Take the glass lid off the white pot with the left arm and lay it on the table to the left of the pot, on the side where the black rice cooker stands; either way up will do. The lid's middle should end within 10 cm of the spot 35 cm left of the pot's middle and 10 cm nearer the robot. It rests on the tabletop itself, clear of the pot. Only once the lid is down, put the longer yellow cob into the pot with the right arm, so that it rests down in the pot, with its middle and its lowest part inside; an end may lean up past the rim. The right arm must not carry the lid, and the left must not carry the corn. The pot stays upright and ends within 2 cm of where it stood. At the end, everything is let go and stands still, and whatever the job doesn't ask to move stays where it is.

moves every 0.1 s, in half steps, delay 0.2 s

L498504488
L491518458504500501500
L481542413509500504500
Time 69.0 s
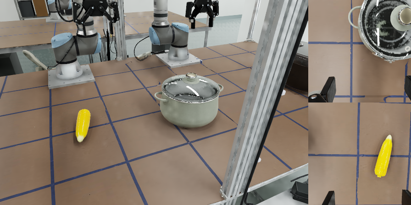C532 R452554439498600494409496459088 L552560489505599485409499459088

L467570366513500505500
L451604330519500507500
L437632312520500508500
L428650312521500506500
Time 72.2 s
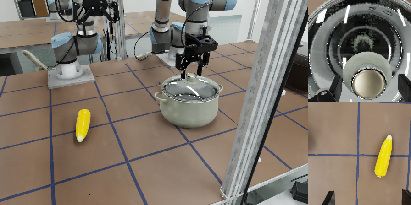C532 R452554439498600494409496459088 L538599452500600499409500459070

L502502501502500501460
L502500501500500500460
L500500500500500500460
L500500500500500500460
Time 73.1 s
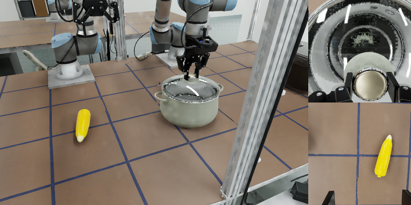C532 R452554439498600494409496459088 L538599452500600501409500459046

L552350542
L573342559
L564378551
L570396558
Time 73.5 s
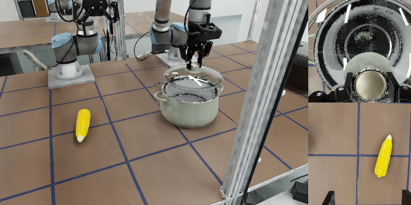C532 R452554439498600494409496459088 L541586455500600501409500459046

L573412559
L579418566
L586418571
L589420574
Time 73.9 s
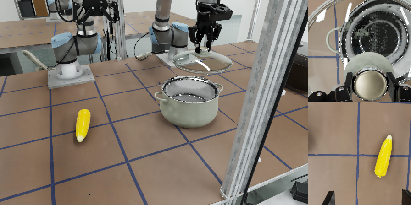C532 R452554439498600494409496459088 L550573461500600501409500459046

L590418576
L579428568
L569438559
L548456541
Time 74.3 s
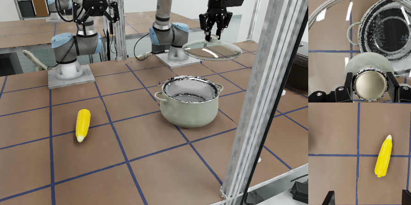C532 R452554439498600494409496459088 L561563470500600501409500459046

L530470527
L516482515
L508488507
L503492503
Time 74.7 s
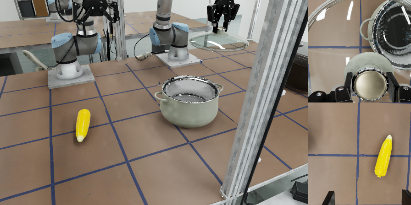C532 R452554439498600494409496459088 L567558475500600501409500459046

L502494501
L500494500
L500496500
hold
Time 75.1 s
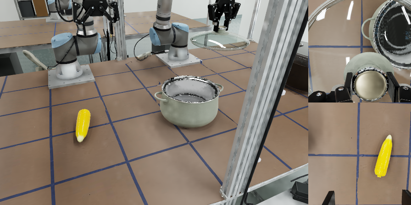C532 R452554439498600494409496459088 L568557476500600501409500459046

hold
L513516501
L546556508
L597616521
L647682547
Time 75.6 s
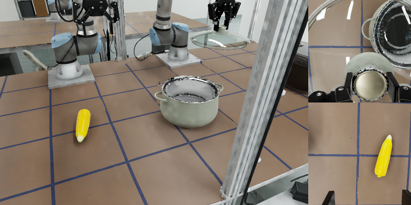C532 R452554439498600494409496459088 L569557476500600500409500459046

L629660544
L650700577
L657724609
L625684597
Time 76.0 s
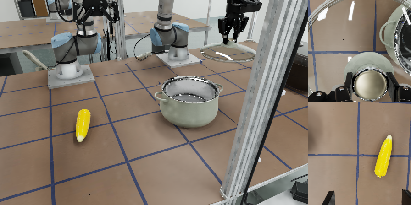C532 R452554439498600494409496459088 L582573479500600500409500459046

L624702626
L608698641
L579656617
L565644618
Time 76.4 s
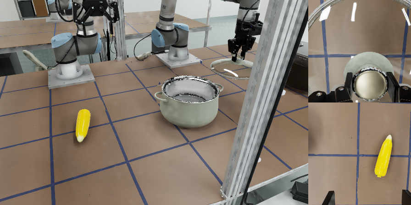C532 R452554439498600494409496459088 L599597491500600500409500459046

L544610597
L529578569
L517550545
L508528524
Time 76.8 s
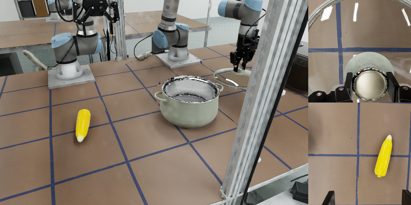C532 R452554439498600494409496459088 L608616506500600500409500459046

L501516513
L500508506
L499506504
hold
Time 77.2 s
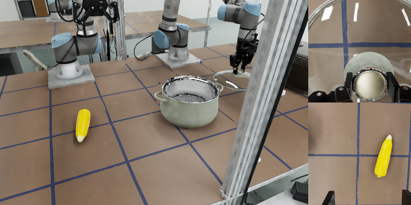C532 R452554439498600494409496459088 L609619509500600500409500459046

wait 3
L499510497
L499522497
L501534498
L498542499
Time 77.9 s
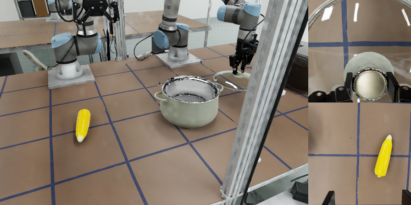C532 R452554439498600494409496459088 L609620510500600500409500459046

L498548499
L498548499
L498546499
L498542499
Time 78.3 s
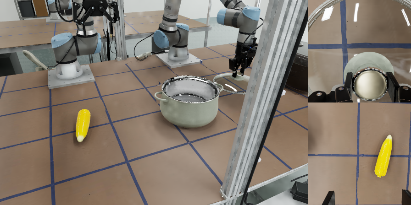C532 R452554439498600494409496459088 L609624509500600500409500459046

L500534500
L500528500
L500520500
L500514500
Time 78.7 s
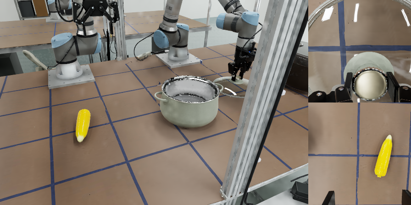C532 R452554439498600494409496459088 L609629509500600500409500459046

L498508499500500500540
L498504499500500500540
L498498499500500500540
L498494499500500500540
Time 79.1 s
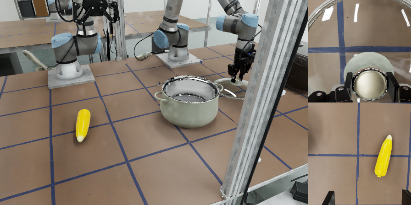C532 R452554439498600494409496459088 L609631509500600500409500459046

L497464501500500500533
L499434502500500500520
L500406500500500500506
L500388500
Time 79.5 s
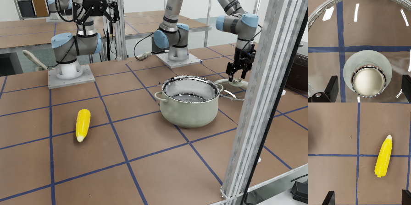C532 R452554439498600494409496459088 L609630509500600500409500459084

L500392500
L500400500
L500428500
L500452500
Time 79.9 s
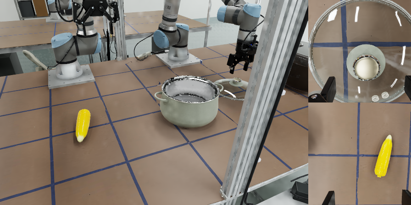C532 R452554439498600494409496459088 L609619509500600500409500459087

L500472500
L502484501
L503490499
L503494499
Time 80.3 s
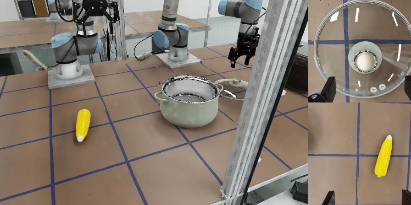C532 R452554439498600494409496459088 L609612509500600500409500459087

hold
hold
hold
hold
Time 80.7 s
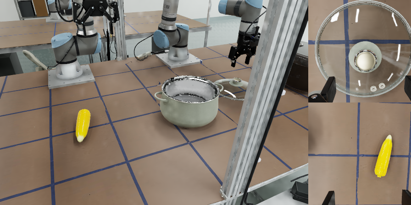C532 R452554439498600494409496459088 L609611509500600500409500459087

hold
R497516492
R488562471502506501500
R470630445503512499500
R447706423505520498500
R451682433505518498500
R431728434505522498500
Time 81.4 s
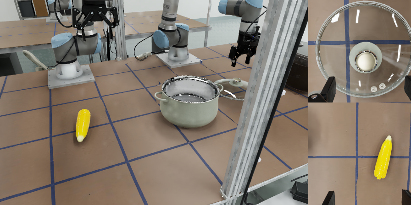C532 R451561436498600494408496460088 L610611509500600500409500459087

R412758446505526498500
R425712462505522498500
R410734477505524498500
R406730497505524498500
